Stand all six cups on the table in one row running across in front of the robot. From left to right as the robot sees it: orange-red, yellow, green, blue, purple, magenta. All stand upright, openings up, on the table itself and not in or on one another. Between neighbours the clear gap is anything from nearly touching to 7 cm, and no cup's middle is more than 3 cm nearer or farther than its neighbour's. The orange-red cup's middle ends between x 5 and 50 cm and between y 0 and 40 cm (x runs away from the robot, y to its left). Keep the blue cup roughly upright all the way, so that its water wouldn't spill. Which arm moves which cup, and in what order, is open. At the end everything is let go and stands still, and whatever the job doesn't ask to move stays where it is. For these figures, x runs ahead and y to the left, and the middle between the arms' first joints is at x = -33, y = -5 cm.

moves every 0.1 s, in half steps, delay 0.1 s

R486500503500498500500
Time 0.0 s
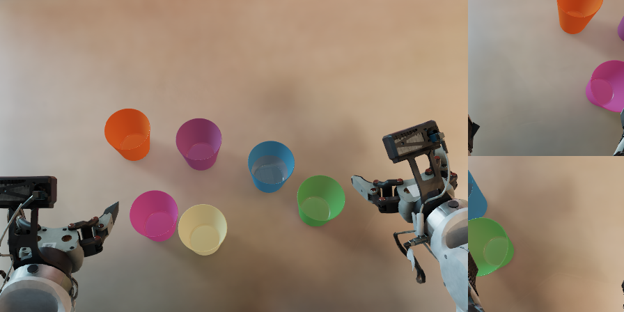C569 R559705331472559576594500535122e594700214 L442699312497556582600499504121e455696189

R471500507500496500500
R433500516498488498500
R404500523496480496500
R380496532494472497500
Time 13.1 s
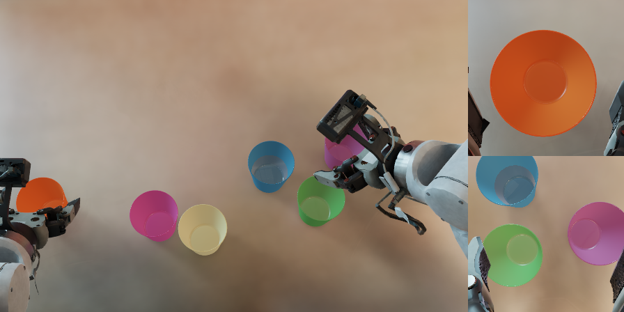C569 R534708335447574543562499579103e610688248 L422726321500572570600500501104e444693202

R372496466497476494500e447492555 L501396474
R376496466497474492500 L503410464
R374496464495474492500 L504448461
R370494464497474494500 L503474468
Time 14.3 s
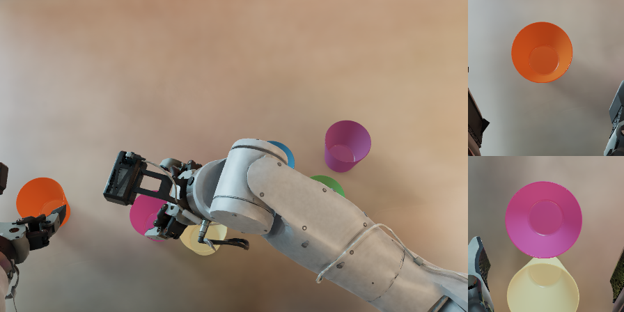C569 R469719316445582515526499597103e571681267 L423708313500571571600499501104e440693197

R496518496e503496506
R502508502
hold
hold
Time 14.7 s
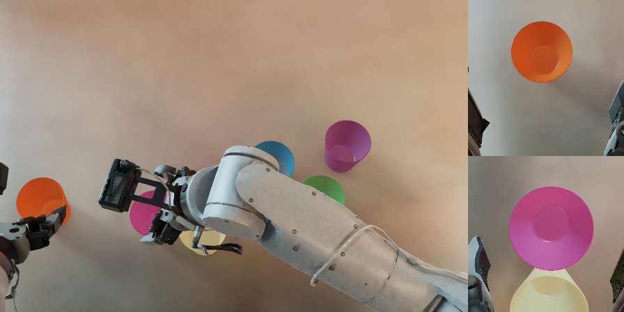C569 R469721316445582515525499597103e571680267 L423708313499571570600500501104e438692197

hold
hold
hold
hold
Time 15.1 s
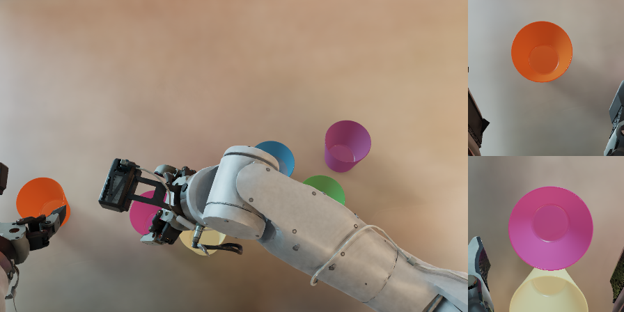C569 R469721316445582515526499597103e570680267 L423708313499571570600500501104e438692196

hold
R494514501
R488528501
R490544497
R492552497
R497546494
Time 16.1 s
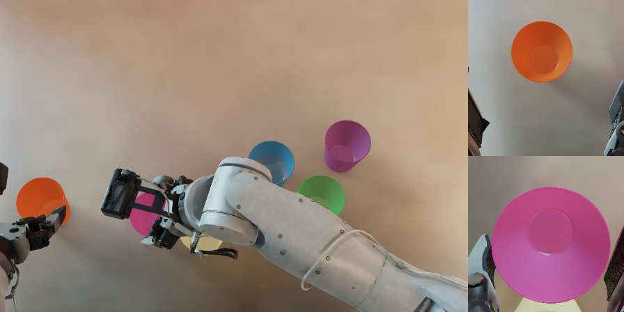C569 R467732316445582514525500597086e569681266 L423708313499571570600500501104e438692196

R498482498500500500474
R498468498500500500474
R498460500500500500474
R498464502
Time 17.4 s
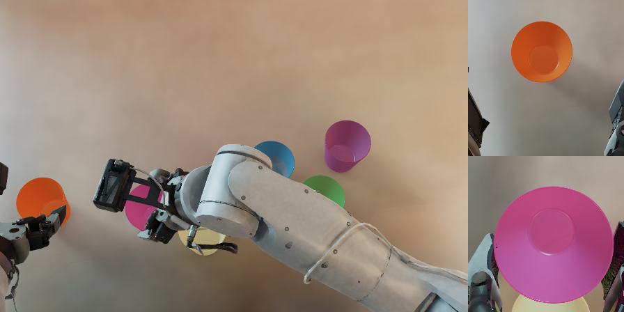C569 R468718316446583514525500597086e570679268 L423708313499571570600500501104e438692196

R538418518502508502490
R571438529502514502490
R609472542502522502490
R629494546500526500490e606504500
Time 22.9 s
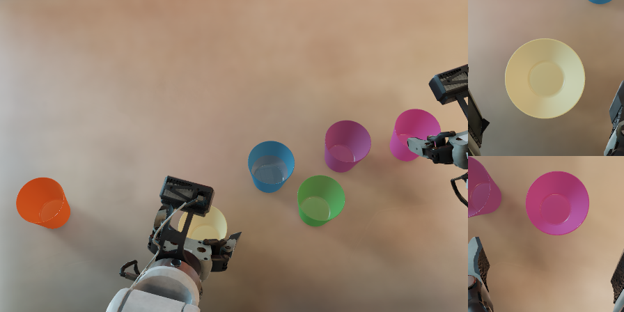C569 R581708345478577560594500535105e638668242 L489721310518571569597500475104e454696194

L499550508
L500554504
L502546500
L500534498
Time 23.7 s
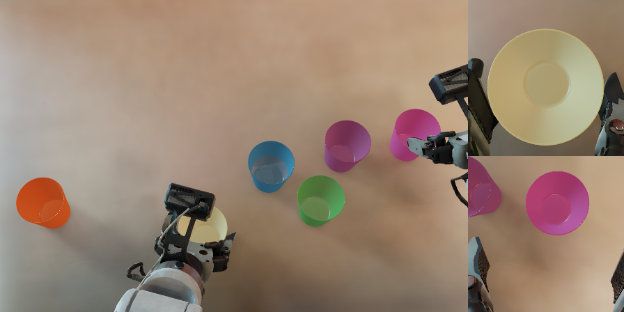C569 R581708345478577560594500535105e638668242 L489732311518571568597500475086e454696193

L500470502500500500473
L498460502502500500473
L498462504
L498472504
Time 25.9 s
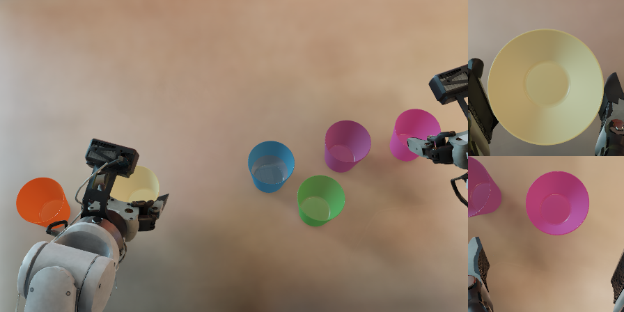C569 R581708345478577560594500535105e638668242 L458725327518570569597500474086e443693205

L465542513
L488534503
L494524499
L500512498
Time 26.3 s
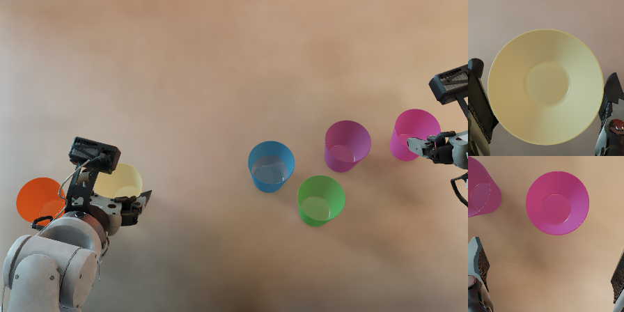C569 R581708345478577560594500535105e638668242 L454731329518570569597500475086e441692207

L500508498
L500506498
L500506498
L502504498
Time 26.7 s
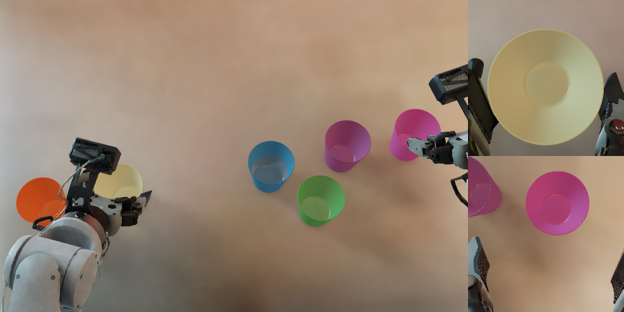C569 R581708345478577560594500535105e638668242 L454732329518571569597500475086e441692207

L502504498
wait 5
R485500493 L500498500500500500521
R473500487502498500500 L500498500500500500521
R437500470504490502500 L498486498500500500517
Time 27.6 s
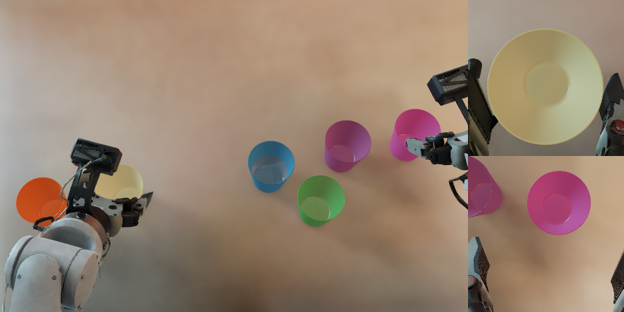C569 R579707344478577560593499536105e637669242 L454732329518571569597500475102e441692206

R413502456504486504500 L498472498
R390504442505480506500 L493442495
R382504439507476505500 L487416489
R377516437506476503500 L476408480
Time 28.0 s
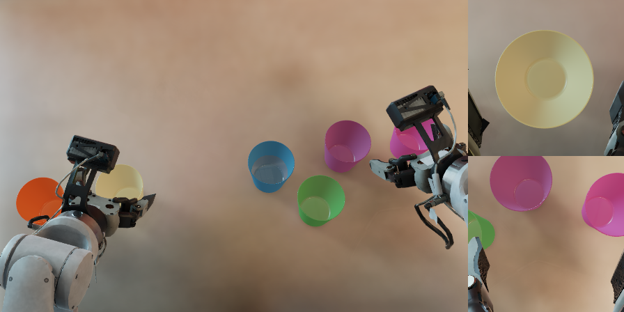C569 R559708334468574560588499547105e634673241 L453723327518571568597500474105e440692206

R382528439504478504500e457546496 L469414473
R403540451503484506500e459546490 L462438463
R424552459500490504500 L460454460
R457550476 L466478465
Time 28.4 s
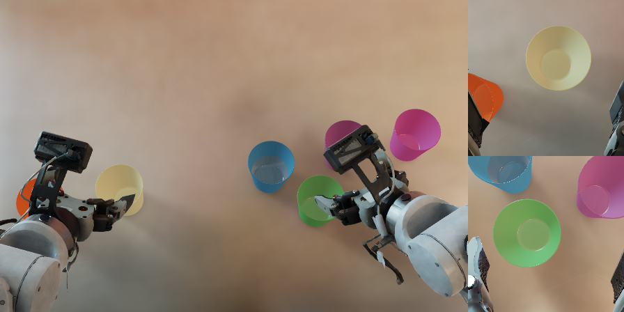C569 R540715325460571558582499557105e628680240 L446709320518571568597500475105e436691203

R481538488 L475490474
R498520498 L489498485
R500510498 L495498494e487494495
Le488494499
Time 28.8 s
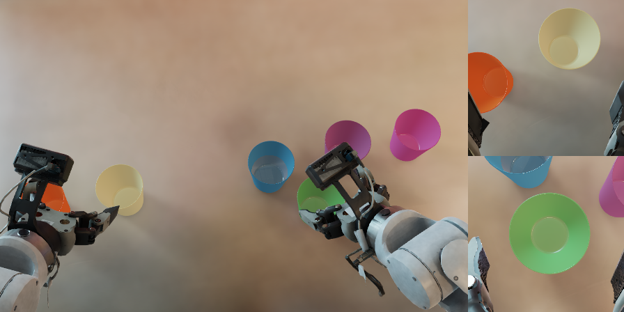C569 R537719323460571557582499558105e625682239 L443708317518571569597500475105e434690199

hold
hold
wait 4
R492514505
R487530509
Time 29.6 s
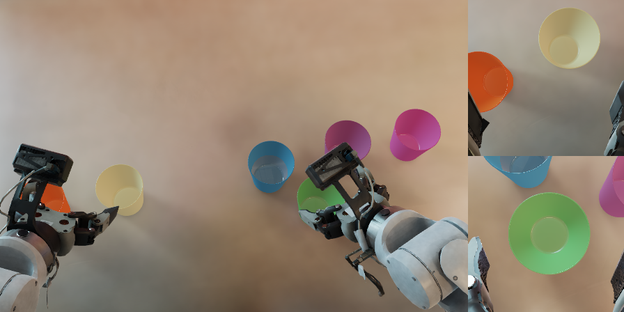C569 R537721323460571558582499558105e625683239 L443708316518571569597500475105e433690199

R489546507
R492554505
R498548500
R500534498
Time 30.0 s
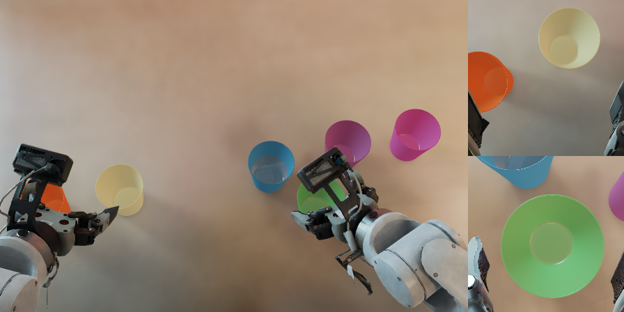C569 R535730325460571558582499558105e622685239 L443708316518571569597500475105e433690199

R500514500500500500460
R500504498500498500460
R500490500500498500465
R502482500500500500474
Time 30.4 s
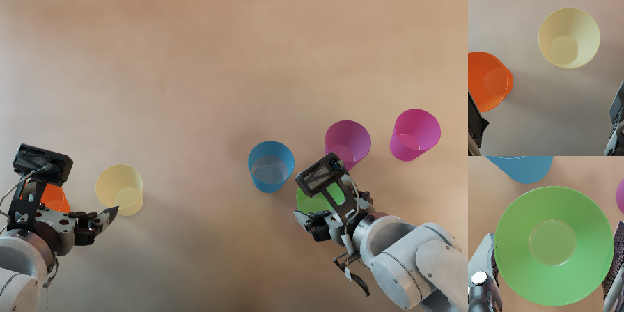C569 R535732324459571557581500559086e622685238 L443708316518571569597500475105e433690199

R502470502500502500474
R500458504502502502474
R500460504
R500470504
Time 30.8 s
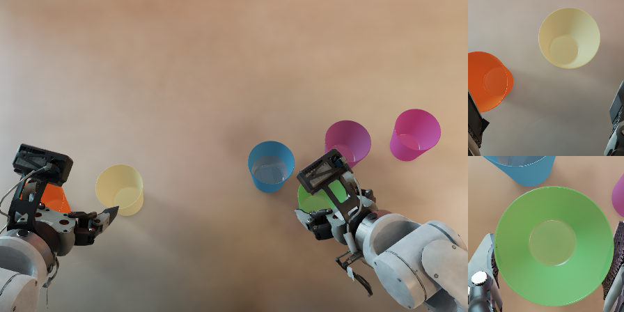C569 R535726324459571557581500558086e623684239 L443708316518571569597500475105e433690199

R500484504
R500490504
R502494502
R502494502
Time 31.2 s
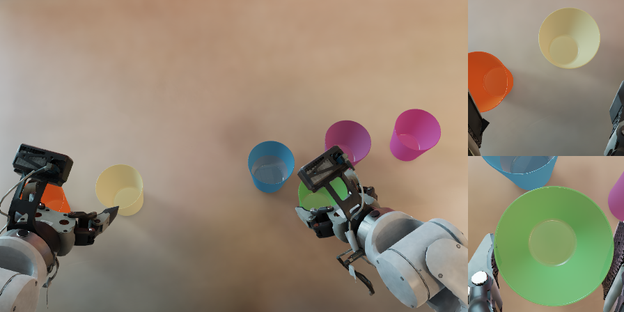C569 R535724324459571558581500558086e623684239 L443708316518571569597500475105e433690199

hold
hold
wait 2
R498484500
R498466500
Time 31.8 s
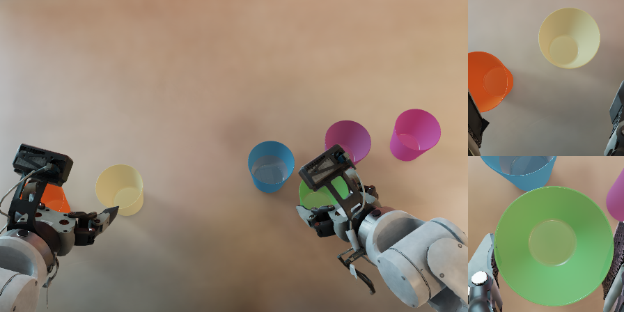C569 R535723324460571557582500558086e623684241 L443708316518571569597500475105e433690199

R482426506
R469398509500498500490
R435400516502496502490
R414420520504494502490
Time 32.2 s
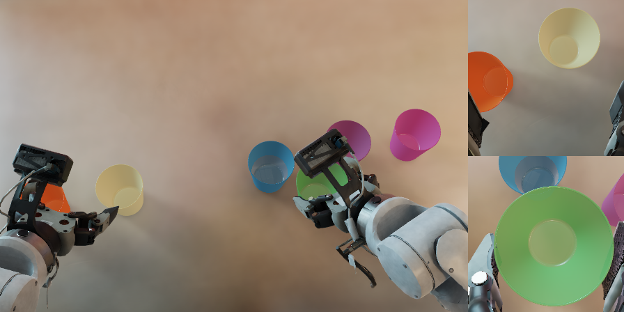C569 R530707326460572557582499558086e617683248 L443708316518571569597500475105e433690199

R385458521502492502490
R370482527502492502490
R359510522500492502490
R359522522500492502490
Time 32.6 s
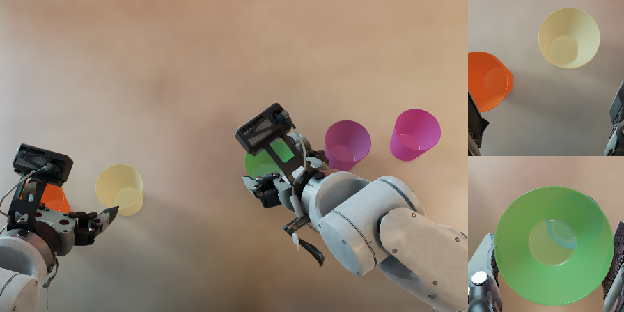C569 R506703331457571556579499562086e600685259 L443708316518571569597500475105e433690199

R379560518498492500490
R397590514500494500490
R434608506
R458606498
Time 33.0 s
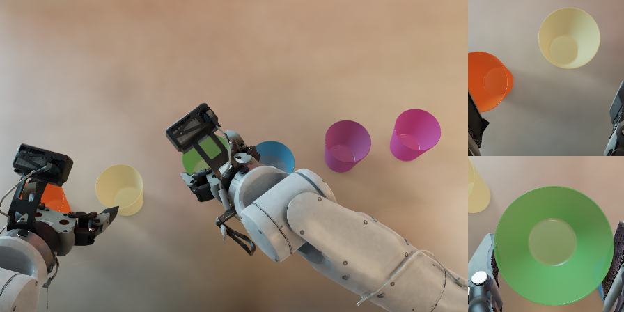C569 R486717335454570555576499565086e584686262 L443708316518571569597500475105e433690199

R482586496
R493564493
R498540496
R500528496
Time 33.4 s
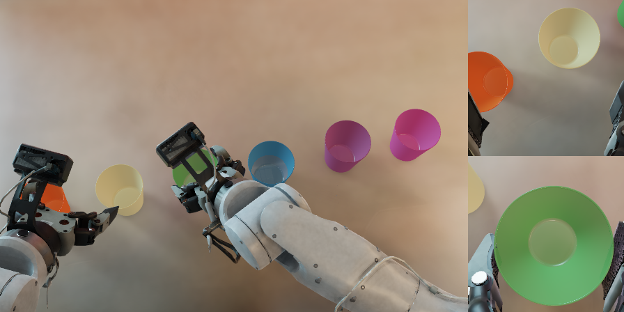C569 R484730335455571555577499564086e580688259 L443708316518571569597500475105e433690199

R498514496
R498508496
R498504496
R498504496
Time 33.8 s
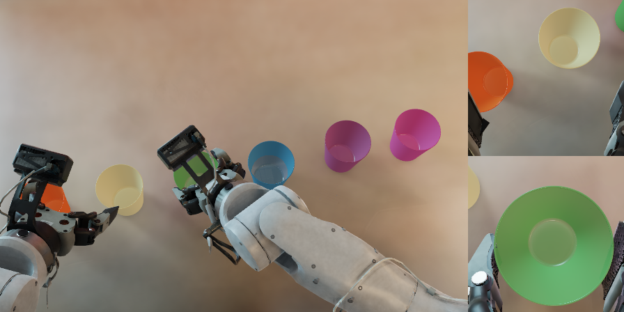C569 R484732335455571554577499564086e579688258 L443708316518571569597500475105e433690199

R498504496
hold
hold
hold
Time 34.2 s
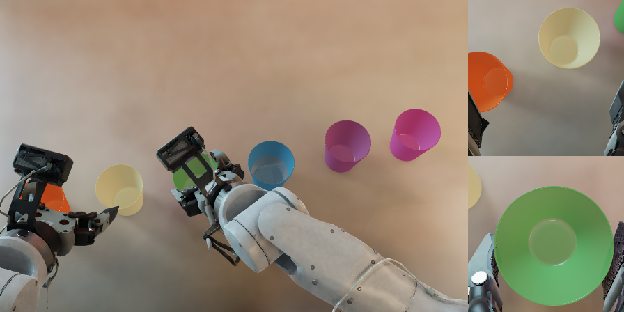C569 R484732334455571554576499565086e579688258 L443708316518571569597500475105e433690199

hold
R500500500498498500522
R500498500498498500522
R502488502500500500518
R502476502
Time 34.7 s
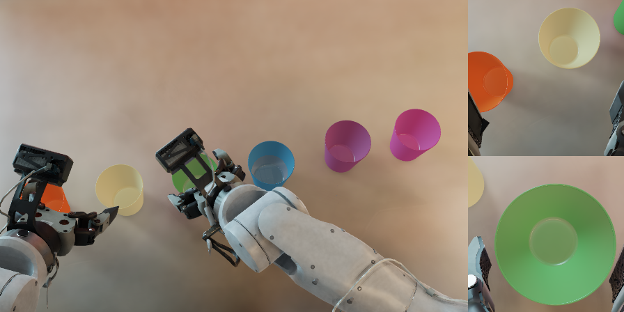C569 R484732334454571553576500565104e580688259 L443708316518571569597500475105e433690199

R504444500
R508420497
R513404491
R520404482
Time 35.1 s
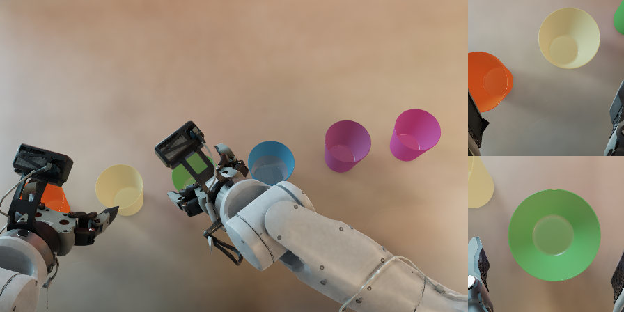C569 R485720332455572553576500565104e582687260 L443708316518571569597500475105e433690199

R526422475
R529440471
R528468475
R520486480
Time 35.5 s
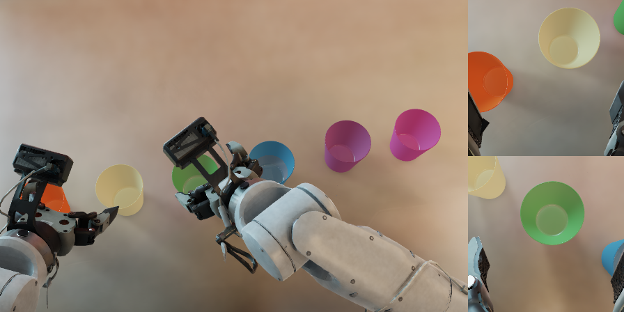C569 R490708326454571554576500565104e587686261 L443708316518571569597500475105e433690199

R513496491
R504496498
hold
hold
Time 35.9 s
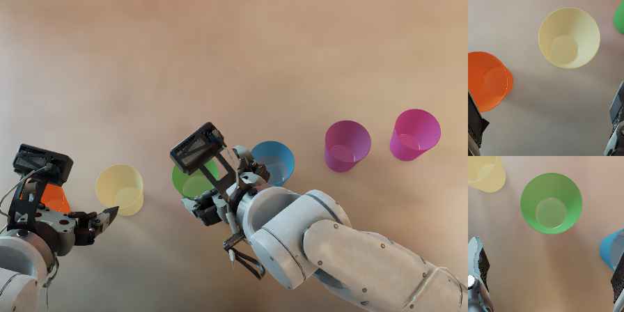C569 R492708325454571554576500565104e589686261 L443708316518571569597500475105e433690199

hold
hold
hold
hold
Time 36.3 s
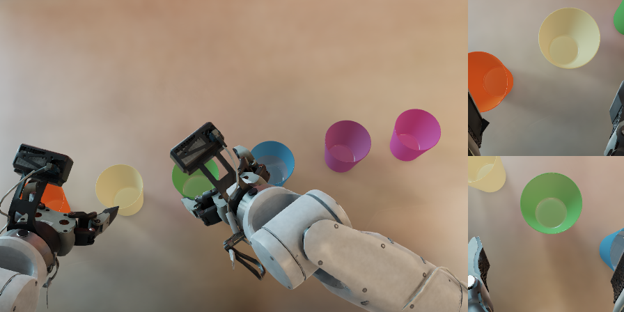C569 R492707325454571554576500565104e589686261 L443708316518571569597500475105e433690199

hold
hold
hold
hold
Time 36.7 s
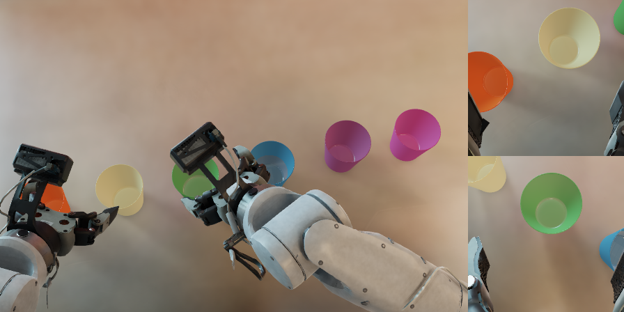C569 R492707325454571554576500565104e589686261 L443708316518571569597500475105e433690199

hold
hold
hold
hold
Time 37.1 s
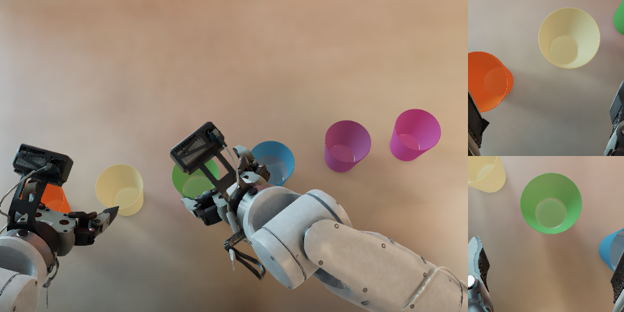C569 R492707325454571554576500565104e589686261 L443708316518571569597500475105e433690199

done
